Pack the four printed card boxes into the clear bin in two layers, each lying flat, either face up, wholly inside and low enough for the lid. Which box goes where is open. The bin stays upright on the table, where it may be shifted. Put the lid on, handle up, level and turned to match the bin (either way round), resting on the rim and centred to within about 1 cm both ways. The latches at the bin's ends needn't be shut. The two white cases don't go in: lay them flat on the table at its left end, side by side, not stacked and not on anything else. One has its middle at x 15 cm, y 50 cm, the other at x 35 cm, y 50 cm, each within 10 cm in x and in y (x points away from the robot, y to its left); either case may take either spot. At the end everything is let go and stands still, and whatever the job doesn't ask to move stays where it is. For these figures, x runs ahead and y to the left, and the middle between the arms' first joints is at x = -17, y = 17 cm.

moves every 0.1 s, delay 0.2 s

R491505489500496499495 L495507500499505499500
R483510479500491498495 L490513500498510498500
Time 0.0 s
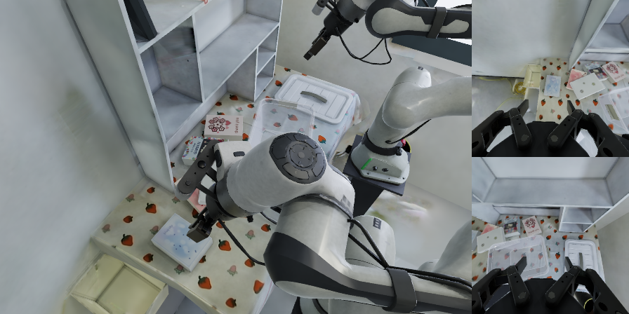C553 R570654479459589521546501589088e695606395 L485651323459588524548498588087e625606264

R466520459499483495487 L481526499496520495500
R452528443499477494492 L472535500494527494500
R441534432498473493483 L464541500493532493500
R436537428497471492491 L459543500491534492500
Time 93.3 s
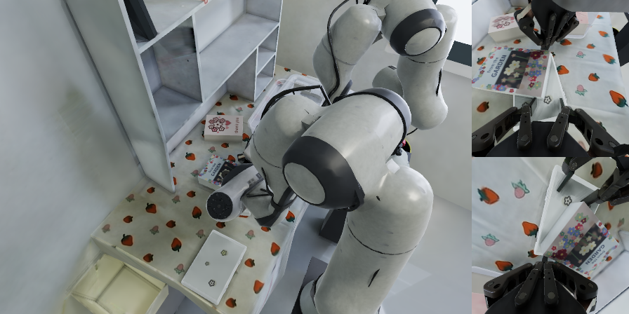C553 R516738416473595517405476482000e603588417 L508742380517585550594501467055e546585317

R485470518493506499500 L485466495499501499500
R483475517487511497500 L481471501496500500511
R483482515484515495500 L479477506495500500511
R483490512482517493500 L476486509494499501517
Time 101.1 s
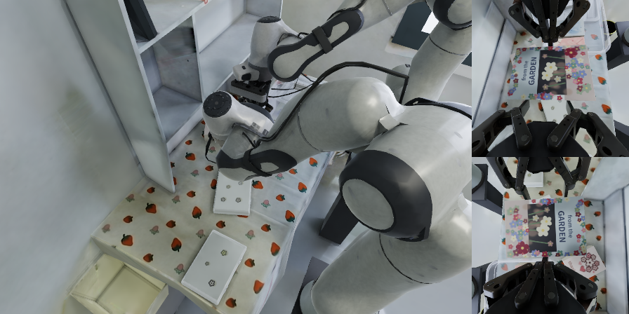C553 R522698438489597479413500549000e632578429 L505699408511593536589507455084e563579304

R542485528498498502500 L573484574500504497500
R541484529497498503500 L571489575500504497500
R541482530497498503500 L570493576500504497500
R542481531498499503500 L570495577500504497500
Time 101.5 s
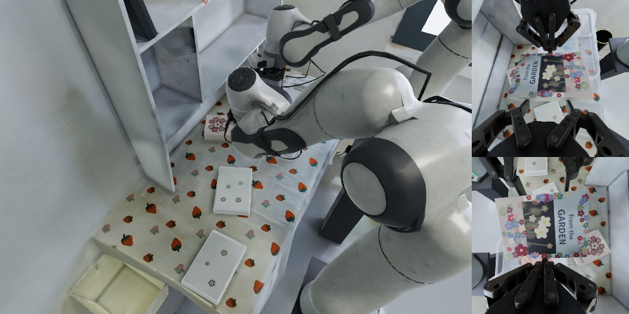C553 R536697453491597478413503549000e641578429 L520693423512592537589506454084e564579306

R542481531498499502500 L570495577500504498500
R542481531498499502500 L570494577501504498500
R541481530498498502500 L570494577501504498500
R541481529497498502500 L569493576501504498500
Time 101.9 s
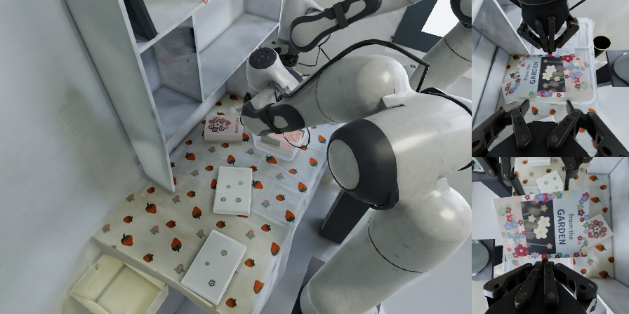C553 R550696469491597477413504549000e647578429 L534690439513592536589505454084e563581314

R536488523498498502500 L563500569501503498500
R530494518498498502500 L557507563501503498500
R518502503 L543517546500503498500
R508509491499497501500 L532524533499503499500
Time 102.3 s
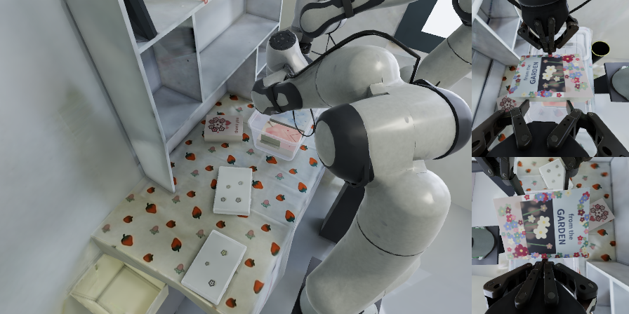C553 R563695484491597477413504550000e651578430 L547689455513592536588505454084e561584323

R500515483500497500500 L524528523
R496521480 L520528519500502500500
R496524482500497500500 L518530516
R496524484 L517532514500501501500
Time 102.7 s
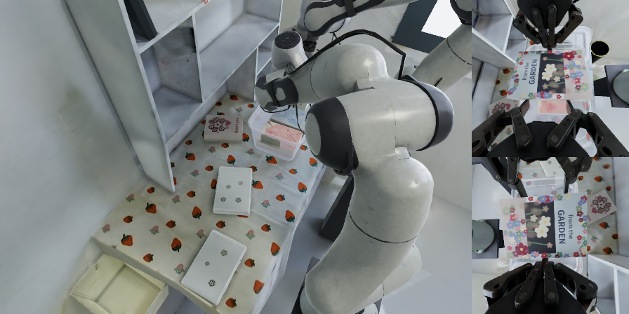C553 R568698489491597478413504550000e651578430 L551696460514593533588503453084e559587329

R497517485 L516525512
R496509485 L514518510
R496502486 L513510509
R496499487498498502500 L511505508
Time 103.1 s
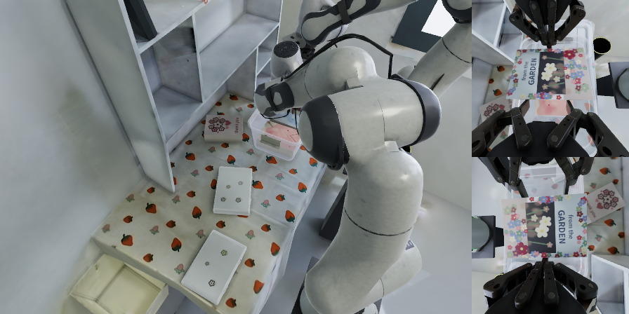C553 R569705490493598480413504549000e647578432 L552704460514594531588502453084e558590333

R496498487498498502500 L511502507503501501500
R497498488498498502500 L510502506503502501500
R497498488498498502500 L510501506502502501500
R497498487498498502500 L510501506
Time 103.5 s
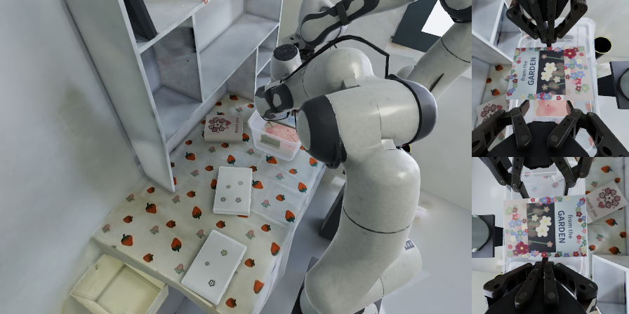C553 R569706490494598480413505549000e646578433 L552706460514594531588502453084e558590334

R497498487 L510500506
R497498487 L510500506
R497498487 L510500506
R497498488 L510500506
R497498488 L510500506
R497498488 L510500506
R497498488 L510500506
R497498488 L510500506
R497498487 L510500506
R497498487 L510500506
R497498488 L510500506
R495498484 L512497509
R494498481 L514494512
R495505480498499502500 L515502512501502502500
R496512479 L516510512500503502500
R497522479498500502500 L516521512499503502500
R497530480 L517531512498503502500
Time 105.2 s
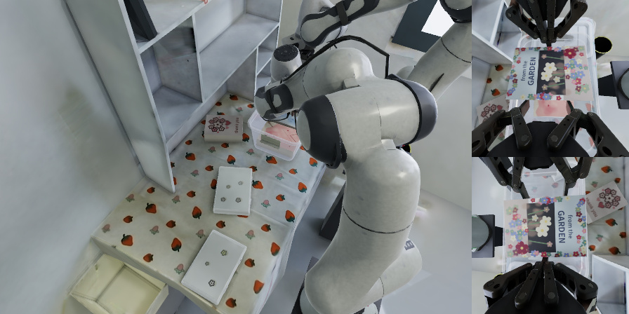C553 R569706490494598480413504549000e646578433 L552707460514594531588503453084e557591335

R496536482498500501500 L515538513499502502500
R495540484 L514541514
R494541485499500501500 L513542515501502502500
R494542486 L512542515
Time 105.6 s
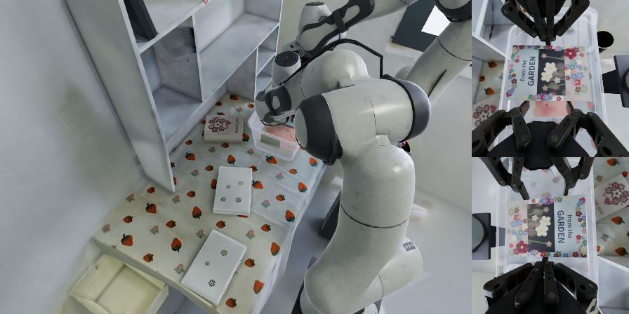C553 R570714489494598481413504550000e642578435 L553715458513595528587502452084e557593338

R495538486 L512538514501502502500
R496534487499499501500 L511534514
R497525488 L511524514501502502500
R498517488 L510515514501502502500
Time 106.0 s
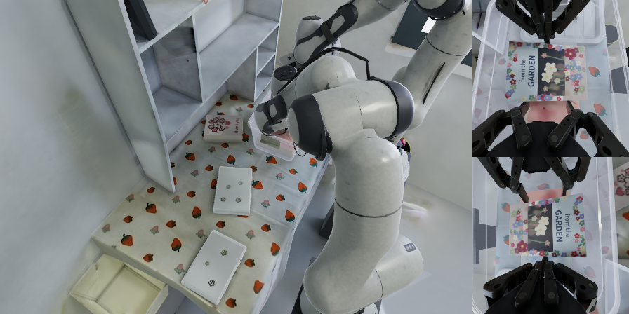C553 R570726489494598482414504550000e633579439 L553728458513596526587502452084e556598344

R498511488 L509510513501502502500
R498507489499499502500 L508507512501502502500
R498504488 L507504512501501502500
R498502488 L507501512502501502500
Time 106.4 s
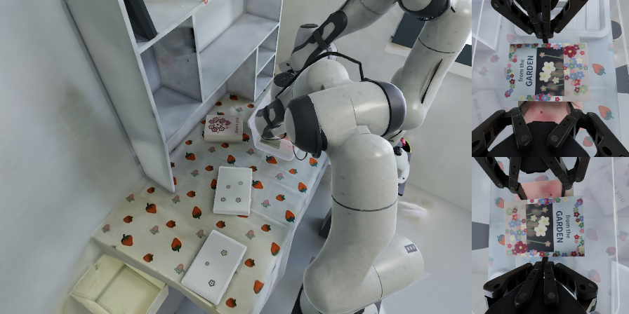C553 R570732489495598483414504550000e626580441 L554734458513596525587501451084e555601348

R500502490 L506502510502501502500
R502502493 L505505508502502502500
R504502496 L504505506502502502500
R505502499 L503505504502502502500
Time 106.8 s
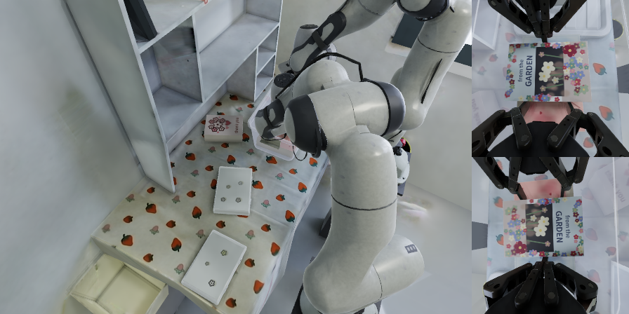C553 R570732489495599484414504550000e626581441 L554735458512596525587501451084e555602348

R507502501 L502505502
R508502504 L500505499
R508488503 L500504498
R507474502 L500504498
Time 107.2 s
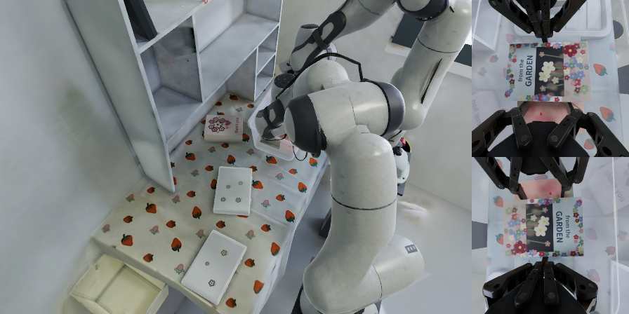C553 R570732490494598483414503550000e626581442 L554735459512596526587502451084e555602349

R509455501 L500504500
R512438499 L501504503
R515427499 L504504510
R518423500 L506504517500500502500
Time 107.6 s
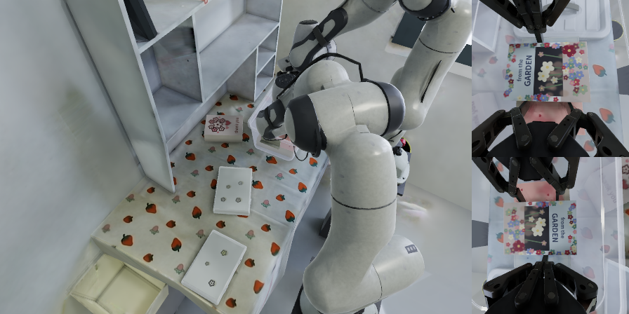C553 R568728492495599484413504549000e629580441 L555735459512596526587502451084e556602349

R522438502499499501500 L509504525
R524455504 L510505531
R524472505 L510506533
R524482506 L509506533498498502500
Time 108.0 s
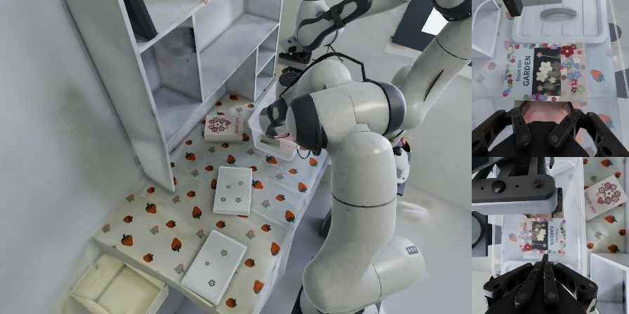C553 R568708493493598482413502549000e643578435 L559735463513595527587503450084e557604351

R522489505500499497500 L502506524498498502500e501518515
R521493503 L496506514498499502500e498513510
R520495501 L491506507498499502500
R520496500 L491504503
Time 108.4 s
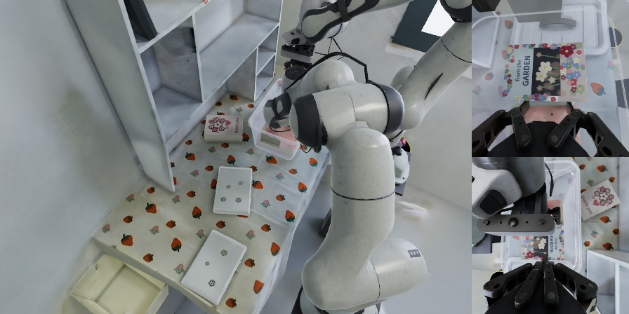C553 R569703495492598482413502549000e647578433 L564735471513595527587503451084e559608355

R520496500 L491503502
R520496500 L491503502
R516496499 L492503502
R511496498 L493503501
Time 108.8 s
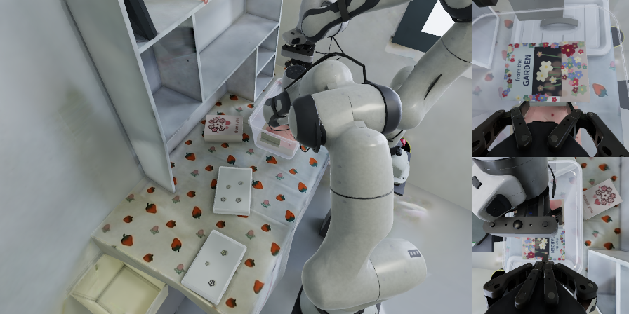C553 R570703495494598482412503548000e647578433 L564736472512596527587503451084e559609356

R506497496 L496502499
R503500496 L498501498
R501502496 L500500497
R500503498 L501499497
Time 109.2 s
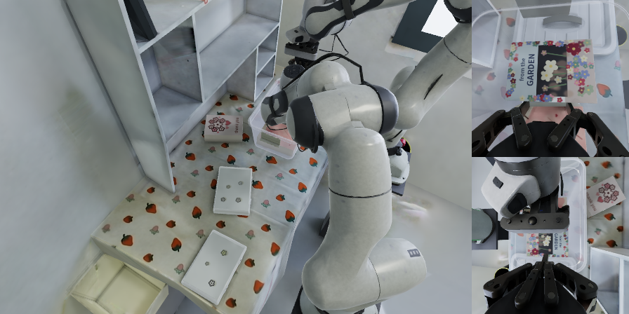C553 R574701496495598482413504548000e649578432 L562737473511596526587503451084e558610357

R499502500 L501499498
R498501501 L501499498
R498501502 L501498498
R498501502 L501498498
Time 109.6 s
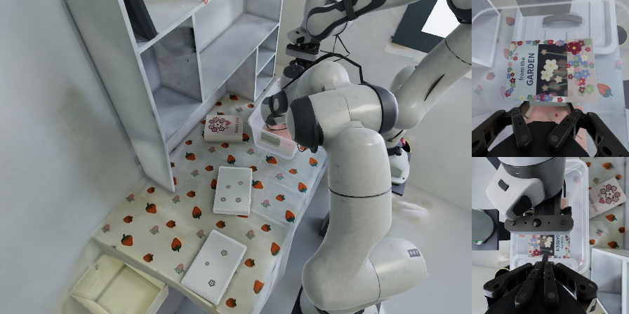C553 R574702495495598482412504548000e650578431 L562737473511596526587503451084e558610357

R498501502 L501498498
R498501502 L501498498
R498501502 L501498498
R498501501 L501498498
L501498498
L500498498
L500499498
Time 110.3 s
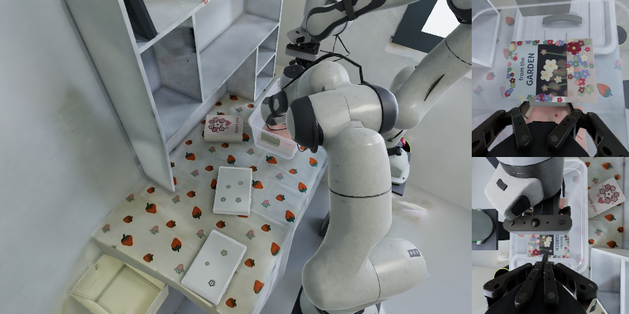C553 R574702495494598482412504548000e650578431 L562737473511596526587503451084e558610357

L499499498
L499500498
L499500498
L499501498
R499499500 L499486496
R499497500 L498471495
R499494500 L497451493
R499491499 L496436491
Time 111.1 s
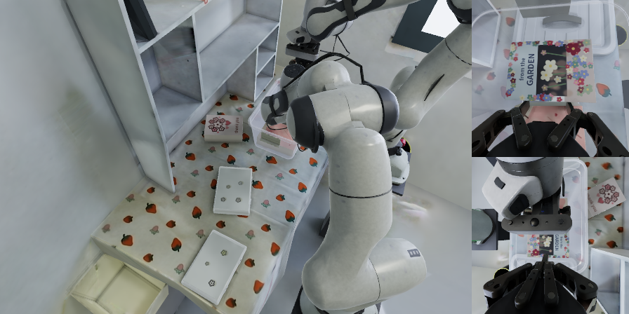C553 R574701495494598482412503548000e650578431 L562735473511596526587503451084e559609356

R499488499 L495427488
R499485499 L495425486
R492484490499499500514 L488433473499498498495
R486483480499497500505 L482441461498497497495
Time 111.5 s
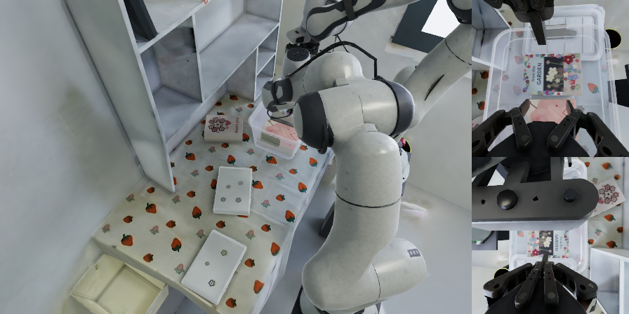C553 R574701495494598483412503548000e650578431 L561718472510596526587504451084e560601348

R474484464499495500511 L472462442497494495485
R465486452499493500500 L465478428496493493491
R459488445498492501515 L461490418496493493482
R457490441498492501508 L459496415496494493491
